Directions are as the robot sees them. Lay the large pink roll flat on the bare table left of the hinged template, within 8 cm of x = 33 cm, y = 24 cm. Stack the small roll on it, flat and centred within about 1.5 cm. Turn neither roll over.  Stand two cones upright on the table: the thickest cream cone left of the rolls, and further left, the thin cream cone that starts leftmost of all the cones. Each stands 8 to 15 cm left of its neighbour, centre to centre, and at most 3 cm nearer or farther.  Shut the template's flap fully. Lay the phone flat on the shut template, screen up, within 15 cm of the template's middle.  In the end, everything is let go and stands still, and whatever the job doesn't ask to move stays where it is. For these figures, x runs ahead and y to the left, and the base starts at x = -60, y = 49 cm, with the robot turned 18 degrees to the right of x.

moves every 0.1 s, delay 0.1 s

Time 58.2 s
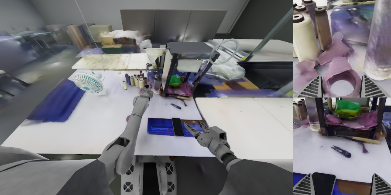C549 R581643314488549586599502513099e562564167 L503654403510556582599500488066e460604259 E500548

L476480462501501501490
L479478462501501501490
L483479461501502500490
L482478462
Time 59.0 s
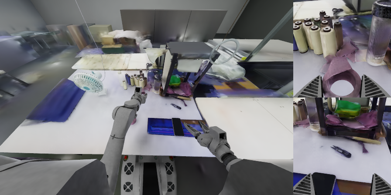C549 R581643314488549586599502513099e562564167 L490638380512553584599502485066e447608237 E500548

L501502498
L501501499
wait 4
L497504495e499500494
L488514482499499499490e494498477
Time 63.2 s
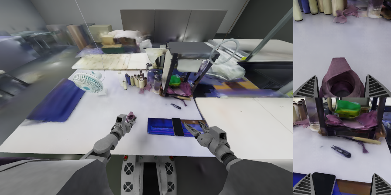C549 R581643314488549586599502513099e562564167 L468654334517558580598502478080e432587188 E500548

L505459525503496499500
L507465540505495499500
L507466547505494500500
L507465548505494500500
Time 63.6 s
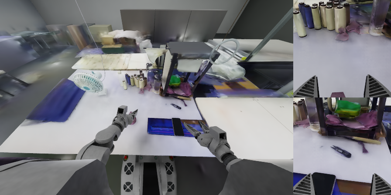C549 R581643314488549586599502513099e562564167 L471640346513554583599502484080e438594197 E500548

L507464549505494499500
L507465548505494499500
L507465548506494500500
L508465548506495500500
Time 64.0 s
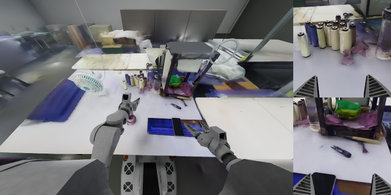C549 R581643314488549586599502513099e562564167 L475627365506548588600502492080e445603214 E500548

L505479529503497499500
L500492510
hold
L498501499
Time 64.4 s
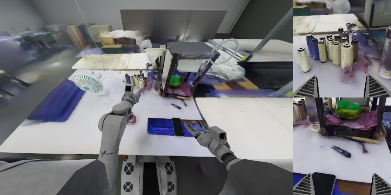C549 R581643314488549586599502513099e562564167 L476621373505545589600501494080e450606224 E500548

L498501499
L498501500
hold
hold
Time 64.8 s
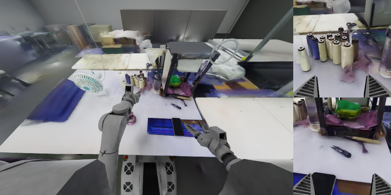C549 R581643314488549586599502513099e562564167 L476621372504545589600501495080e450606224 E500548

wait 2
L499501503e501500502
L498505511500498501500e504501509
L498510522500497501500e507503518
L497511534501495501500e510503528
L497512542501494501500e513502535
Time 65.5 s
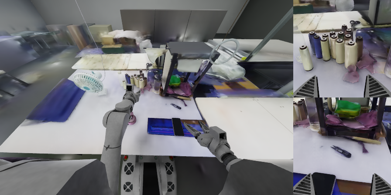C549 R581643314488549586599502513099e562564167 L473626380498546589600504500080e453607231 E500548

L501512548500494500500e516501542
L504511552500494499500e518498547
L509508554501495498500e519494548
L514505553501495498500e519491549
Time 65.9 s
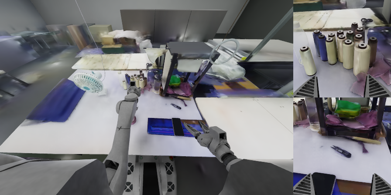C549 R581643314488549586599502513099e562564167 L472633399490547588599504509080e459606247 E500548

L519502550500495498500e519488549
L523499546500497498500e518485547
L526496541500498498500e516483542
L526494534e515483536
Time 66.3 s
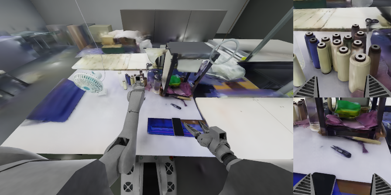C549 R581643314488549586599502513099e562564167 L479636417485549586599503515080e465601264 E500548

L525492527500499498500e513484529
L519493520e509487522
L513493513e505492513
L507496506e502497505
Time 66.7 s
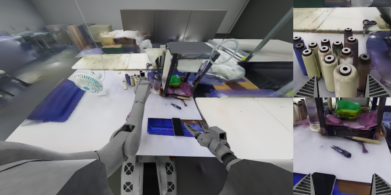C549 R581643314488549586599502513099e562564167 L486634425485550585599502516080e469597274 E500548

L503498502
L502498501
L502498501
L502499501
L502499501
L501499501
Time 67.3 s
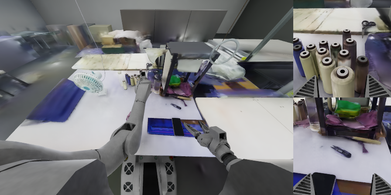C549 R581643314488549586599502513099e562564167 L487634425485549586599502516080e469596275 E500548

hold
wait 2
L501504503e499499503
L500515511e496496509
L497527518e492494516
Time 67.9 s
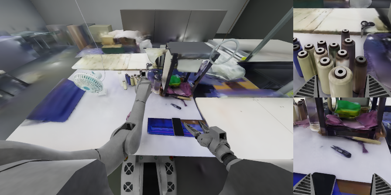C549 R581643314488549586599502513099e562564167 L487637427485549586599501517080e468595277 E500548

L496532520e490492520
L495529517e491492518
L496519512e493494513
L498507506e497497506
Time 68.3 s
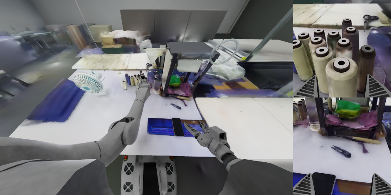C549 R581643314488549586599502513099e562564167 L485649433485549586599502517080e466593282 E500548

L499500502
hold
hold
hold
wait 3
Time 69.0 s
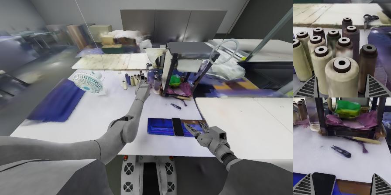C549 R581643314488549586599502513099e562564167 L485649434485549586599501517080e465592283 E500548

hold
hold
L500501500500500500460
L500501500500500500460
L500500500500500500460
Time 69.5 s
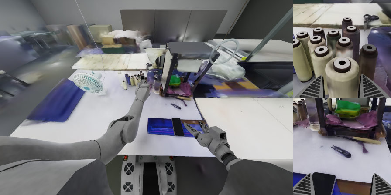C549 R581643314488549586599502513099e562564167 L485649434485549586599502516051e465592283 E500548

L500499500500500500460
L500500500500500500460
L500500500500500500460
hold
